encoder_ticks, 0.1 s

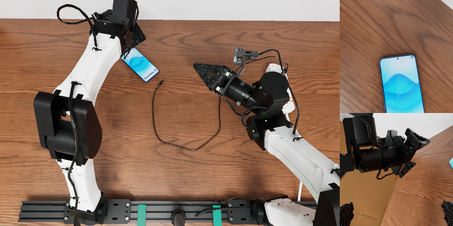R joints 11 83 38 41 -42 60, 371 -55 263, 58 81 -6, 35 -32 -88, 73. L joints -11 123 107 -43 -18 -42, 535 197 157, 54 22 -82, 54 -83 14, 95. Camera 68 31 781, 33 0 -95, 0 -100 0
2178,2992,2485,2518,1565,2729,73,1920,3443,3262,1557,1847,1566,95

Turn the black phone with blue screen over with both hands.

2201,3077,2550,2564,1510,2816,72,1902,3547,3366,1520,1817,1513,95
